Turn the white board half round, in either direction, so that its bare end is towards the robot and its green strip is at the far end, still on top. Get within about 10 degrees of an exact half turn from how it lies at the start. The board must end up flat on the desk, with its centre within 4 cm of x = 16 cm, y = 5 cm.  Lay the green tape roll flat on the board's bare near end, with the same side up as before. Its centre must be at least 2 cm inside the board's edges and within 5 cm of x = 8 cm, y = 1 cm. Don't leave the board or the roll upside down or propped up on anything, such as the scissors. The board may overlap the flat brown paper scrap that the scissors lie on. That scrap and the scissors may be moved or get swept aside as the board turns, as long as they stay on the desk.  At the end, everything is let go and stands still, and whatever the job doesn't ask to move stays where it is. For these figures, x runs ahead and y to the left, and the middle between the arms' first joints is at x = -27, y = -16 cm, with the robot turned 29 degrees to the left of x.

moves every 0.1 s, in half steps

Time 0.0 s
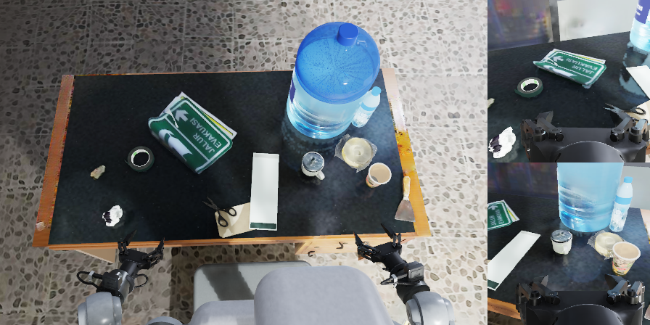C569 R594793311477560577596499529090e614723163 L430790306520558579597499476089e434748161

R485502509496492498460 L516508503496504502460
R469504520492484495460 L532516506492506503460
R450498535491472491460 L553522512490512503460
R437496544487466491460e619496608 L565526512488514505460e428494531
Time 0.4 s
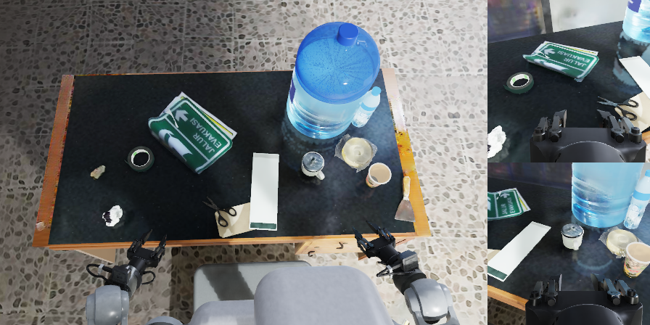C569 R587795314471566569592499540042e624725172 L437794307522563574596500471041e428749164

R456492533492476493460e591480584 L541516509494510504460e439482520
R458498531493474491465 L546518505492512501465
R448508533487470491481 L554530508486512505481
R460498529494478494500e571466601 L541518509492508503500e388446551
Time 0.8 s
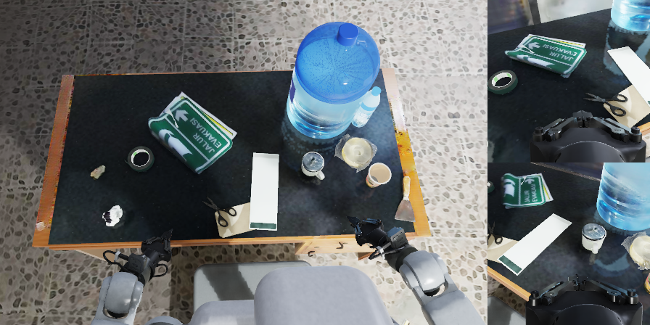C569 R578794321463572558583498556000e641722192 L446798310525568568594501465000e410744173

R456500529494478494500e566450615 L542524499490512503500
R446518524485470489500 L552532504488512503500
R458510525491476491500 L540522507492508503500e417462579
R456510527493478491500 L536524504492508503500e432470580
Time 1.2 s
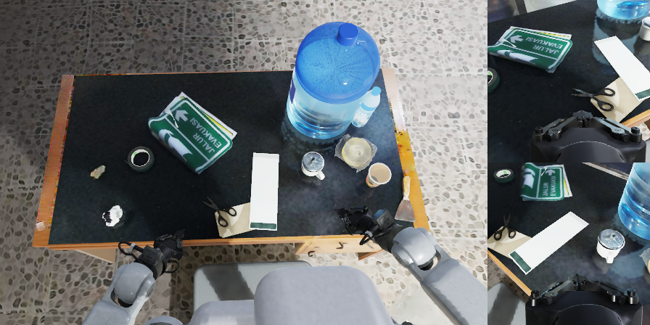C569 R569796325458578547574499568000e651714215 L454803310528573562591500459000e393736187

R444522524489476491500e528444648 L544530505490510505500
R450516525493478491500e517444633 L538524505492510503500
R450522521496490496500 L536522506498506500500e470492562
R445530520498502498500 L534524508500504500500e478498557
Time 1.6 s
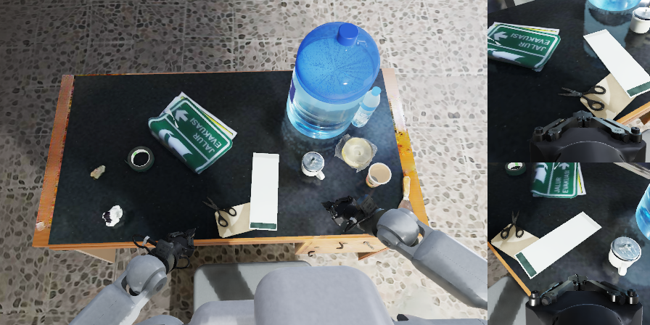C569 R559799331457580541568500573000e654706239 L462808312530576558589500455000e384734202

R437538514 L538528505500506500500
R454528505 L526518504
R456532505496500496500 L526518506502502498500e492506534
R449538513 L532522508e493510540
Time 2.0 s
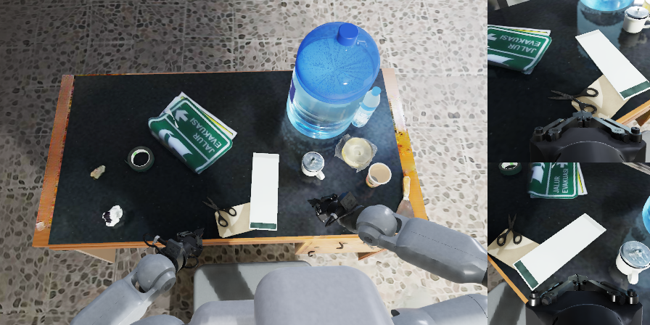C569 R551804334459581541570500571000e651700257 L468811313532575558588500453000e383737208

R435542510498500498500 L536530504500504500500
R456530505 L526520504
R454532503498500498500 L524520506502504498500e500512524
R447536512 L530524508e502516530
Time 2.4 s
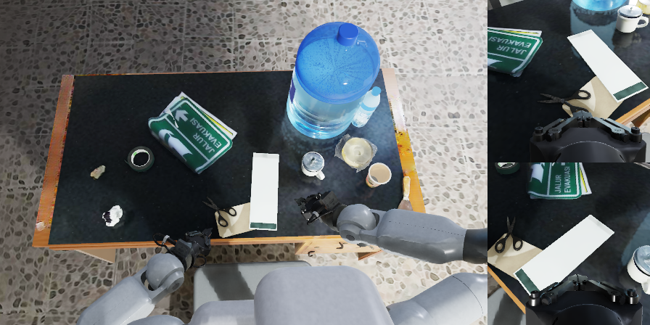C569 R540811337460582542572499569000e643699277 L475816314534574558587499450000e385742213

R433542512498502500500 L534530506502504500500
R454530505 L526518506
R454530505 L524520504500502498500
R447536514498504498500 L530524508502504498500e506518528
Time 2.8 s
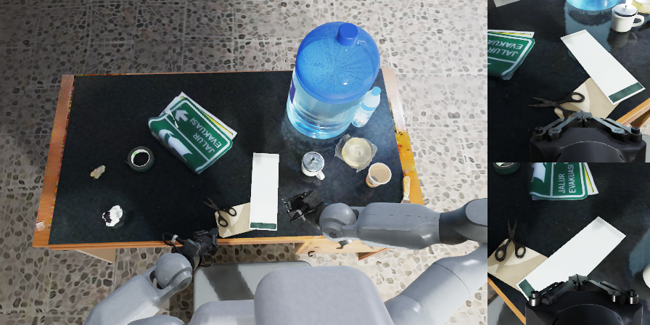C569 R530818340462582542574500568000e634703290 L481820316536573558586500448000e387748216

R435542516 L538530507e508520535
R450528505 L522520505
R455530507498502500500 L524520504502502498500
R449536515 L530524508504504498500
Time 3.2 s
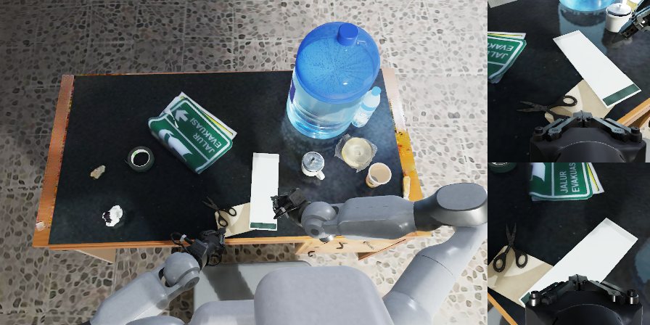C569 R521824343463583542575500566000e624708300 L487824317537572559585500447000e389752221

R437538514500502500500 L536530504e514524527
R453528507 L524520506e504510530
R460524503498502500500 L518516505502502500500
R465522508 L520516505
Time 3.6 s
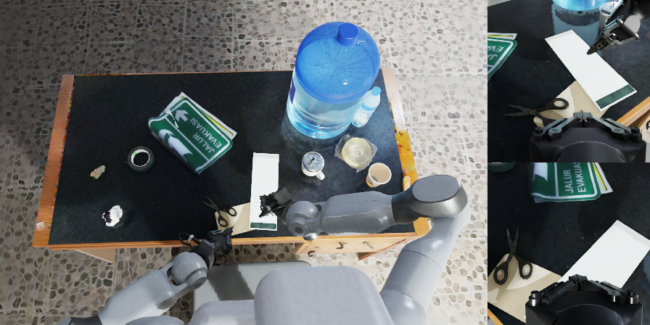C569 R512830345464583543576500564000e615714307 L492828318539571559584500446000e391755225

R465520508 L518516501500502500500
R474516506500502500500 L514512503e501502520
R480514505 L510510503500502500500e496498524
R482510503 L508508503
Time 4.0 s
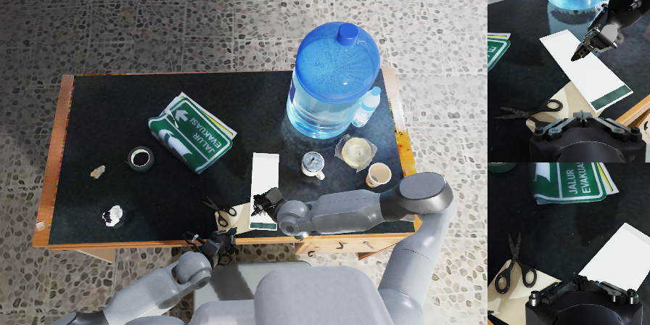C569 R507833346465583543577500564000e610717309 L495830318540571559583500444000e392757228

R486510503 L506508502
R488508503 L508506503502502500500
R488508503500502500500 L506506502e495494518
R488506503 L506506500e495494520
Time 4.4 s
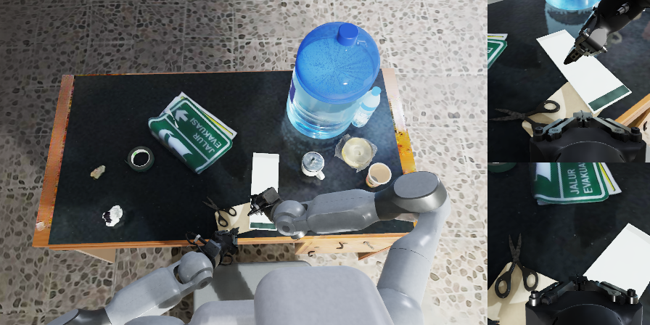C569 R505834346465583543577500563000e607719310 L496831318540570559583500444000e392757230

R488506501 L504506502
R494504502 L502504500
hold
hold
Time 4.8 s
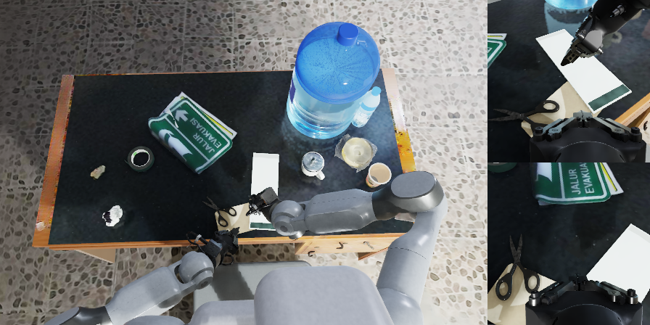C569 R504835347465583543577500563000e606720311 L497832318540570559583500444000e392757231

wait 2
R491522507
R485540515
R487544507
R494538500
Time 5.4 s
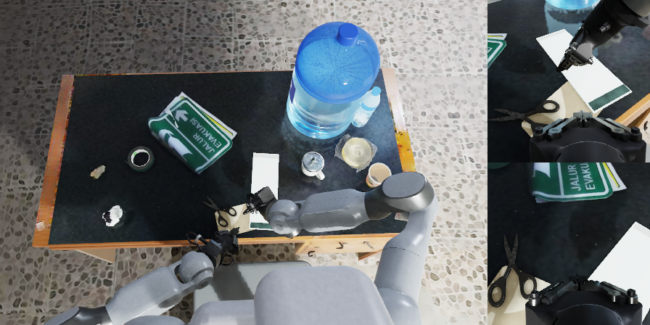C569 R502840349465583544578500563000e603723312 L497832319540570559583500444000e392757231

R498532496
R502526496
R508516499
R516510497
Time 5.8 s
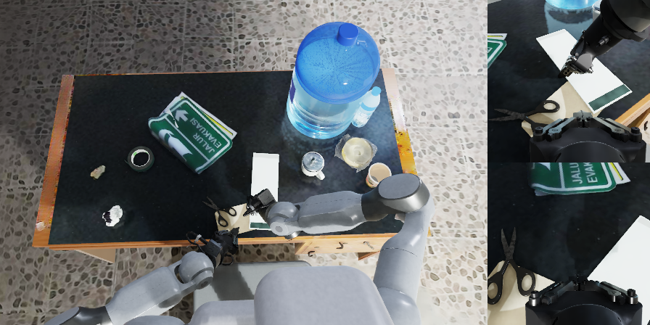C569 R502845349465583543578500563000e602726311 L497832319540570559583500444000e392757231

R524506498
R528504498
R532502496
R540500499
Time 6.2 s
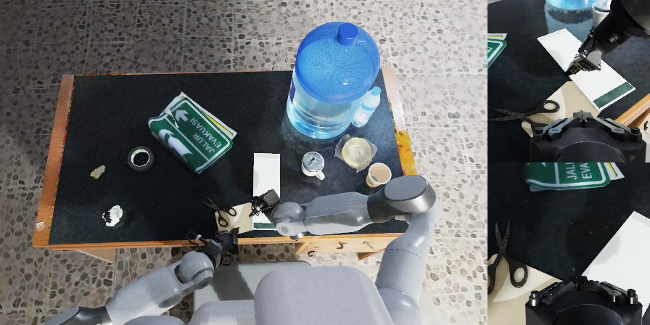C569 R507846348465583543578500563000e606725310 L497832319540570559583500444000e392757231

R546502497
R546502499
R546502497
R546500497
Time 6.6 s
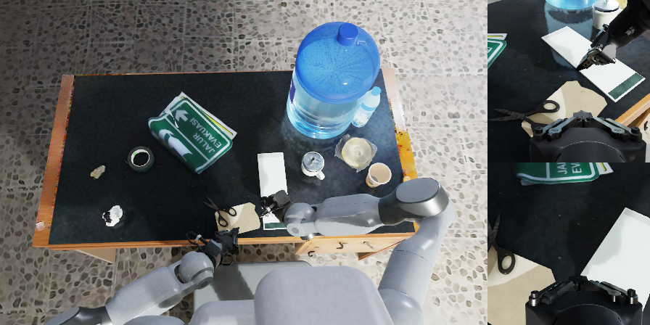C569 R515846348465583543577500563000e611722307 L497832319540570559583500444000e392757231

R530486498
R514474499
R510454537498502498500
R515440573
